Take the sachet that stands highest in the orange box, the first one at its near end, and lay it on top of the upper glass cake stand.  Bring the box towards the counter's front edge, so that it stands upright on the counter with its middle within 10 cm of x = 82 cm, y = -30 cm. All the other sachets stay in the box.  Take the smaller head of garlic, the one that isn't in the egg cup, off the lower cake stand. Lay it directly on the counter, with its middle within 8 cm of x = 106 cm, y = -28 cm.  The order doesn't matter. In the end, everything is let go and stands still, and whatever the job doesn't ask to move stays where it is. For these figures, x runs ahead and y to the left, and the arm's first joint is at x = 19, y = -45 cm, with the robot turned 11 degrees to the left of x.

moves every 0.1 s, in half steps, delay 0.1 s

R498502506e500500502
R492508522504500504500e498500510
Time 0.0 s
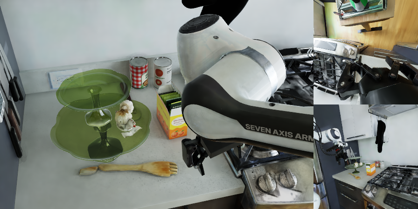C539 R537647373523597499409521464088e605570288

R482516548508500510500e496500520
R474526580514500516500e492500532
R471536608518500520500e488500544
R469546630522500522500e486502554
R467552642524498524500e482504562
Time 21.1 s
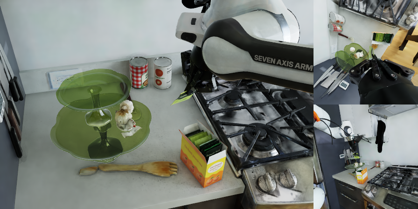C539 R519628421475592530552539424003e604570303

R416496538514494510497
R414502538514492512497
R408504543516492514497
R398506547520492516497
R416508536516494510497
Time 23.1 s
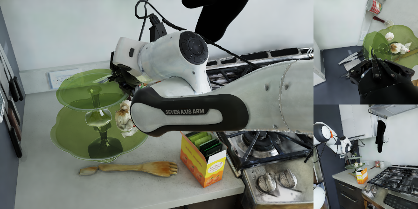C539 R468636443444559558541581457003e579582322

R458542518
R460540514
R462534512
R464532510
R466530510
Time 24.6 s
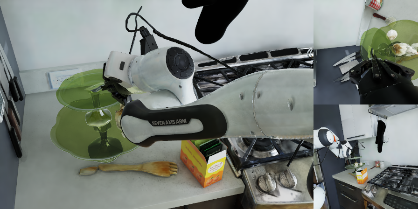C539 R462645445444559558542581458003e573587327

R492506504
hold
hold
R504498498
R504500496
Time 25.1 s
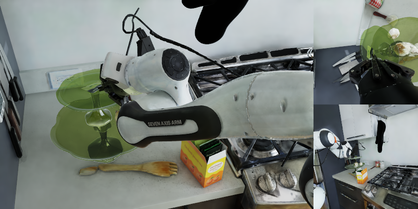C539 R461645446443559558541581458003e572588328

R504500496
R504500496
R504500496
R504498496
R504498496
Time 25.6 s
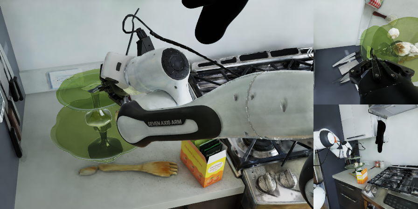C539 R461646446444559558541581458003e572588328

R504498496
R504498496500500500523
R504498498500500500523
R504500498500500500522
R504502498500500500513
R504504498500500500505
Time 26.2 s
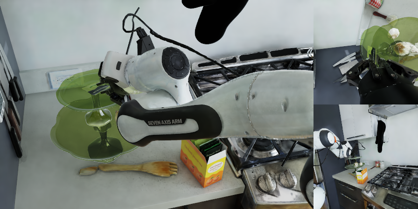C539 R461645446444559558541581458026e572588328

R504504498
R504502498
hold
hold
hold
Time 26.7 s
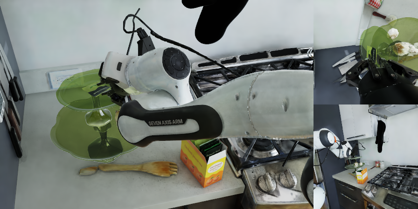C539 R461645446444559558541580457026e573588328

hold
hold
R520476488500500502500
R544454478496500502500
R562454488482504506500
R574466500470508508500
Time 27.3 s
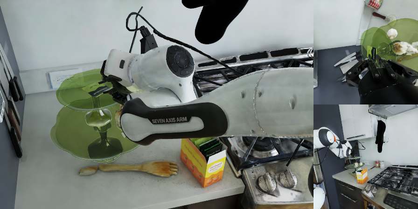C539 R465641444443559557539580455026e576585327

R576484514460510508500
R572498524456510510500
R564504530454510510500
R558502536454510512500
R552500542456510514500
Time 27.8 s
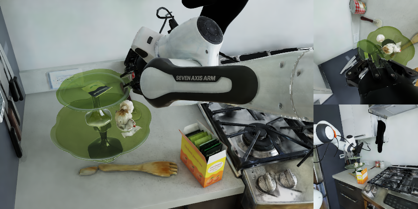C539 R480640447443570543528566430026e585581326

R548498544456510514500
R544506548456512516500
R538516554454512516500
R522536556454514516500
R508552558452514516500
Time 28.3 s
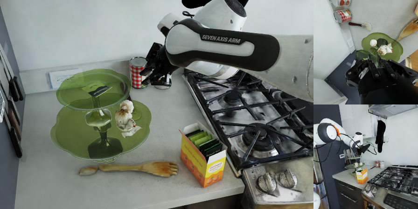C539 R493642452440576526517544412026e588583332

R488564552452516518500
R474570548452516518500
R468566544456514516500
R466558540460512514500
R468546538466510514500
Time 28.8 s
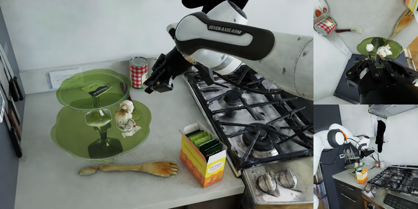C539 R492655456435576510505517402026e587591342

R474528534478508510500
R478522530482506508500
R480518526484506508500
R482516524484506508500
R484520524486504508500
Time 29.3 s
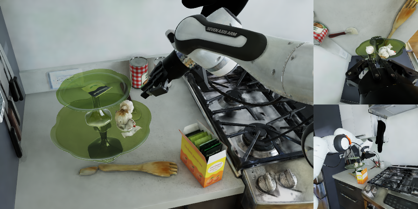C539 R490659458432574503500504400026e585597348

R486522524486504506500
R486522524486504506500
R486522522486504506500
R488516522490502506500
R490510520494502504500
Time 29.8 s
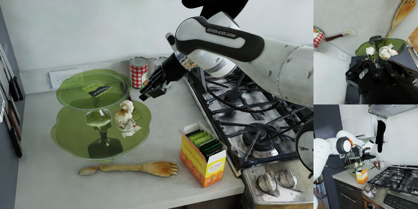C539 R489663459431572499497496400026e585600351

R492506518
R492502516
R494502514
R494504514
R496506514
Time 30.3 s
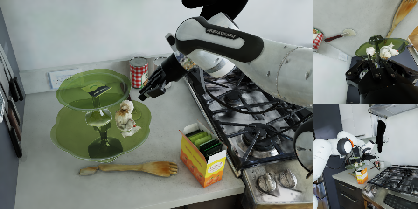C539 R488663459430571499497495400026e584602352

R496504512
R498502508
R500498504
hold
hold
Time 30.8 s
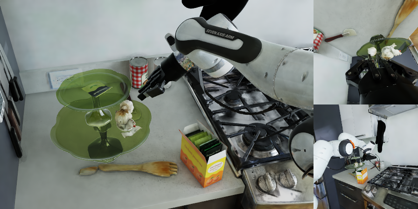C539 R488664461429571498497495400026e584604354

hold
hold
hold
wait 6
R480522496500502500537
R464540494500504500537
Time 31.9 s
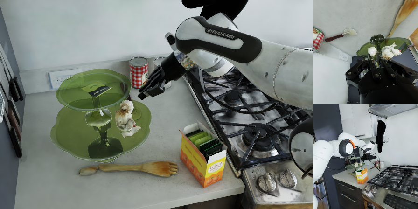C539 R488664461429571498497494400028e583605354

R454552496500506500535
R460544502502508500526
R464540508502506500518
R468532512504506500509
R472528514
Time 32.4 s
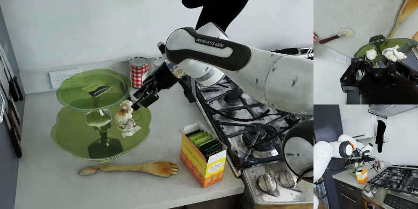C539 R481671459430571498496493400063e581606354

R472526514
R474522514
R474520516
R476518518
R474516520
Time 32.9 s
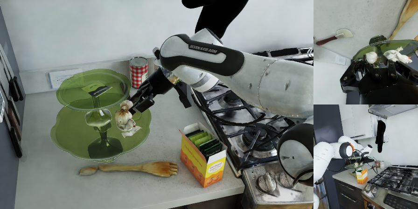C539 R478675458430572499495493400063e579608354

R474516520
R478512520
R482508520
R486504520
R488502520
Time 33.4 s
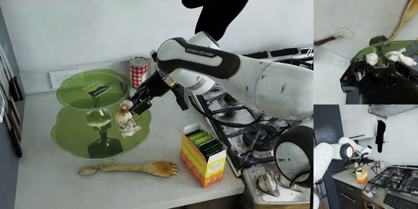C539 R477676459430571499495494400063e578610355

R488502516
R492504510
R494504504
R498502502
hold
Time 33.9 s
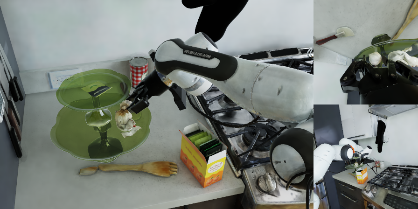C539 R475677461429571501493495400063e577612356

hold
R504498498
R504500498
R504500498
R504500498
R504500498
R504500498
R504500498
R502500496
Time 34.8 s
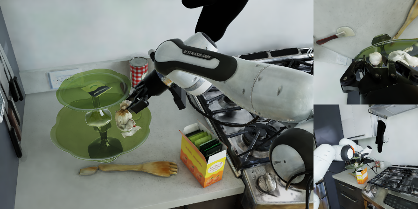C539 R475677461430571501493495400063e577612356

R502500496
R502500496
R502500496
R502502496498498500460
R502500496498498500460
R502500496498498500460
R502502496498498500460
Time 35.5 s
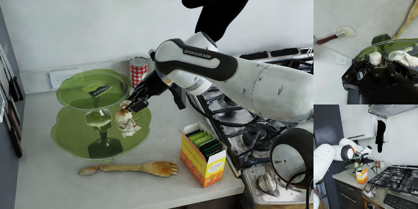C539 R475677461430571501493495400042e577612356

R502500496500498500460
R500500496500498500462
R500500498500500500462
R500500498500500500462
hold
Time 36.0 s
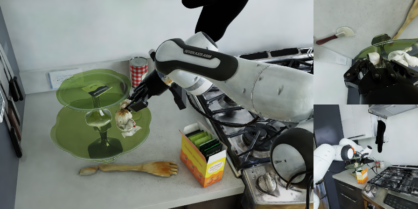C539 R475677461430571501494495400038e578611356

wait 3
R526478504
R552456510502500496490
R574456530506504488490
R586462546510508480490
R586476556512512472490
R558488540508512478490
R550496546510512478490
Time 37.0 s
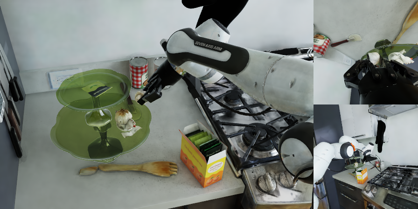C539 R490672468438578507490500401038e581609356

R550504554512514474490
R558508566514514470490
R540502556512512478490
R530520554510510484490
R526542556510510486490
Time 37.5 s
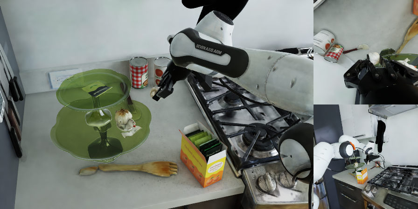C539 R501674475450585514485507401038e581609356

R530560562510510484490
R518550556510508488490
R508558552512508490490
R500564548512508490490
R498574546512508490490
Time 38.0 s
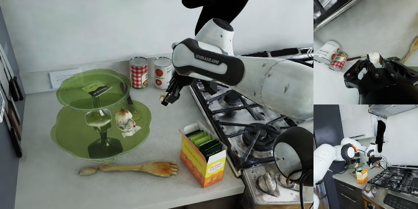C539 R509685480457589517483510402038e580614359

R494562542512508492490
R490556538512506494490
R488546534510506496490
R488540532510504498490
R488534530510504498490
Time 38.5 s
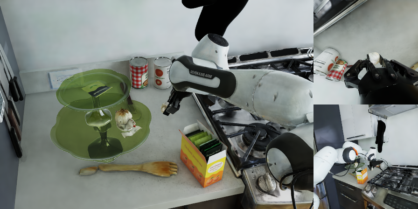C539 R510698483461590519481512402038e579619361

R486528530510504498490
R486520528510502498490
R484516526510502498490
R484514526510502500490
R484514526510502500490
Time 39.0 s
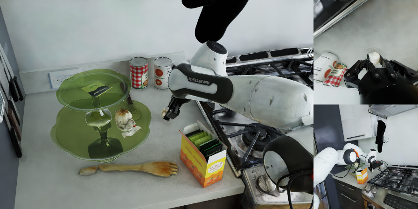C539 R510704483462590519480512403038e579621362

R486514524510502500490
R484510524508500500490
R484504522508500500490
R484500522508500500490
R484500522508500500490
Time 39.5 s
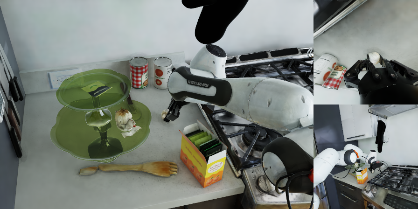C539 R511705484462590520480513403038e578623362

R484500522508500500490
R484500522508500500490
R486500520508500500490
R490500514506500498490
R496500510
R500500504
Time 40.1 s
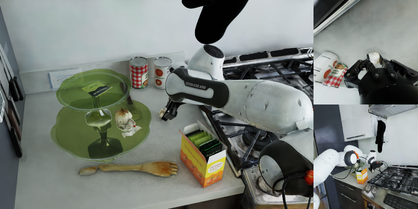C539 R508705486462590523481516403038e577625362

hold
R504500500
R504500498
R504500498
R504500498
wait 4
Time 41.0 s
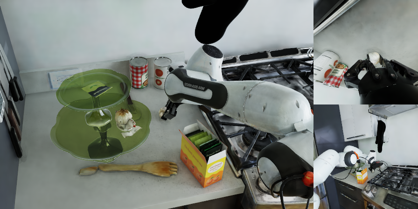C539 R508705487462590523480517403038e577626362

R502500498500500500525
R502500498500500500525
R502500498500500500525
R500500496500500500519
R500500496500500502511
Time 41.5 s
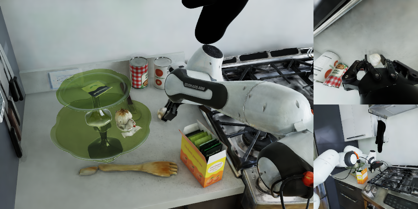C539 R509706487463590523480517403061e577626362

hold
R498498496
R498496496
R496494496
R496494496
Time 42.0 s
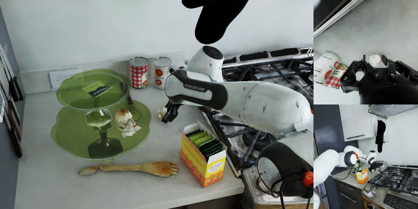C539 R509706487463590524480517404063e577626362

R496494496
R496496496
R498498498
R510472492
R520444488
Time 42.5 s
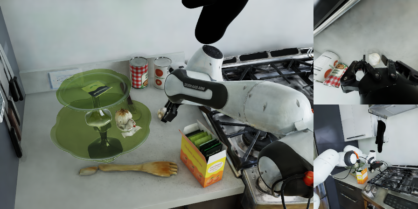C539 R509705486462590524480517404063e577623361

R530420476
R534404462
R538402444
R540404430
R532436440
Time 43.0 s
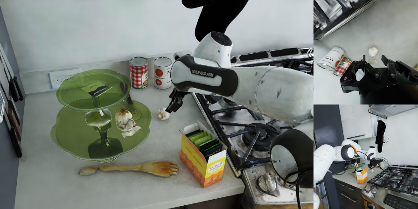C539 R513688482462589525478518404063e580612357

R524466456
R516492474
R510508488
R506510496
R502504504
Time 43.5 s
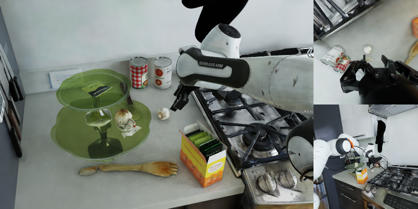C539 R516685476462590523480516403063e583602352

R500496506
R498492508
R496494506
R496494506
R496496504
